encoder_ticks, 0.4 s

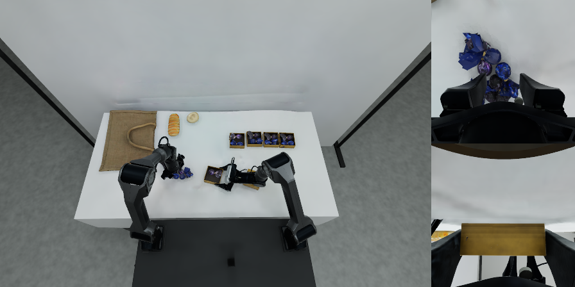R joints 21 140 -50 -52 -58 4, 299 9 21, 23 85 -48, -97 26 0, 85. L joints -14 112 -58 2 43 -66, 303 234 73, -3 1 -100, -79 61 3, 49. Camera -116 29 1141, 48 0 -88, 0 -100 0
2285,3645,1480,1461,1386,2098,85,1894,3321,1383,2070,2543,1294,49

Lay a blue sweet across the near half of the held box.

2286,3641,1480,1453,1399,2107,83,1915,3317,1398,2075,2520,1341,50
